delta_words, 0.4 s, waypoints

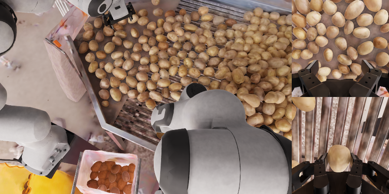R 165 955 259, 0 100 0, -26 0 -96, 44. L -115 812 686, 8 99 14, -92 13 -38, 85. Camera 995, 0 93 36, 100 0 0

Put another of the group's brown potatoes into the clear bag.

R left 14 up 75 near 8 tipnear 1 close 40 L right 0 tipaway 0
